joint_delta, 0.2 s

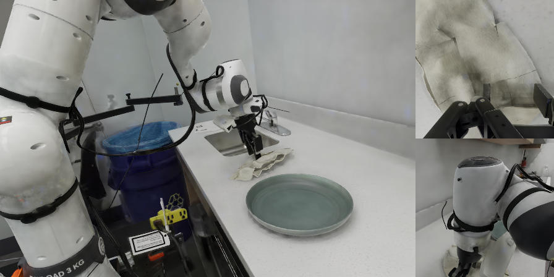R joints 18 31 14 -113 -22 149 49, 551 333 31, 14 0 -99, 0 100 0, 55. Camera 187 -449 404, 23 92 -31, 94 -30 -16

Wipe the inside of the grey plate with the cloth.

R497498502495504505498499
